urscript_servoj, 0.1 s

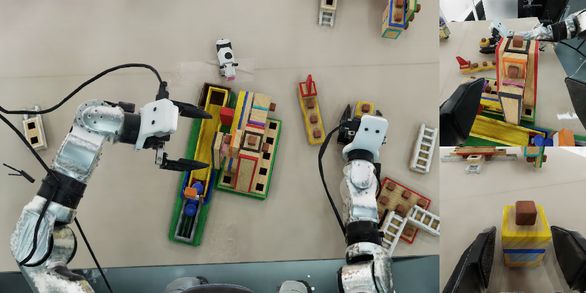R joints -35 -29 12 45 39 -4 -7, 435 -291 20, 94 -22 -25, -24 -97 -1, 54. L joints -77 54 -53 25 -58 14 -73, 320 25 202, -7 -94 -32, -100 8 1, 78. Camera 78 5 928, 31 -1 -95, -2 -100 0
servoj([-0.6089, -0.5049, 0.2020, 0.7870, 0.6748, -0.0747, -0.1246]) # right
rq_move(86) # right
servoj([-1.3487, 0.9444, -0.9208, 0.4323, -1.0135, 0.2421, -1.2680]) # left
rq_move(13) # left

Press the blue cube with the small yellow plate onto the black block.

servoj([-0.6747, -0.4722, 0.2016, 0.9544, 0.6530, -0.1561, -0.0631]) # right
rq_move(81) # right
